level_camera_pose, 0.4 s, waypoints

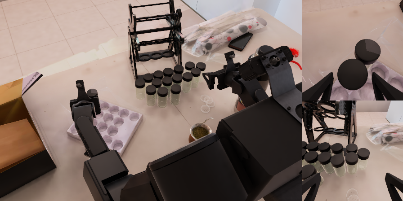R 251 715 766, -43 38 82, 89 2 45, 99. L -262 799 676, -19 58 79, 97 0 23, 57. Camera 897, 0 76 65, 100 0 0
R563679441457538582589502545099 L434700419481558579597500523057

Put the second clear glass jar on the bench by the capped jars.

R563679442 L434701421481558579597500523058
